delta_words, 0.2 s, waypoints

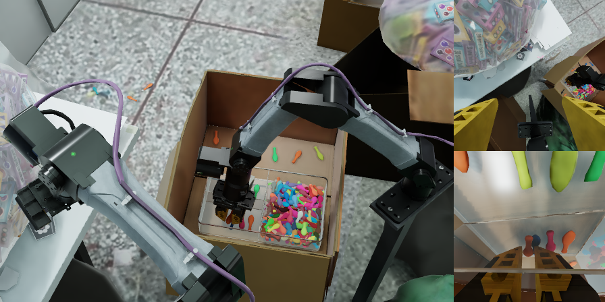R 7 1241 719, -13 97 -20, 95 6 -31, 14. L -261 792 504, -28 89 37, 78 -2 63, 93. Camera 1094, 0 80 60, 100 0 0

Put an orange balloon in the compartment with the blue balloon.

R left 6 up 4 near 1 tipaway 1 ccw 1 tipleft 1 close 14 L right 0
